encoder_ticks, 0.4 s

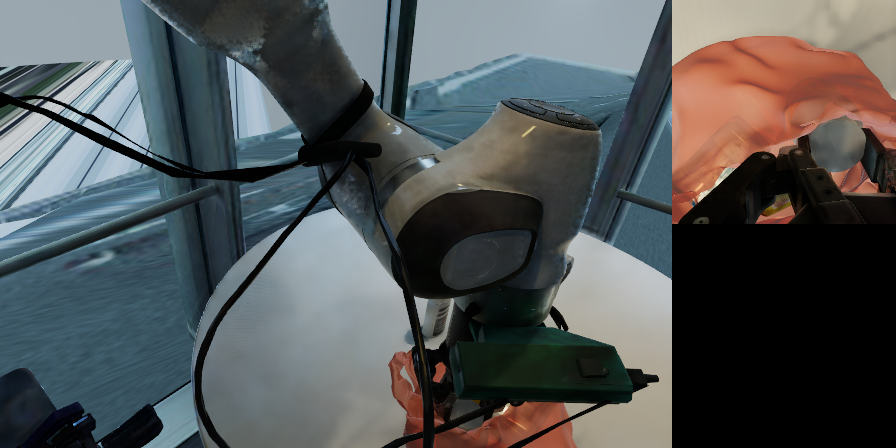R joints -36 21 5 -123 -5 144 -67, 492 -289 95, 0 0 -100, -65 76 0, 41. Camera 143 -384 532, 66 55 -52, 66 -75 4
1639,2288,2107,646,1992,3683,1287,41

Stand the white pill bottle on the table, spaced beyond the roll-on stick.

1647,2236,2116,680,2005,3596,1291,0
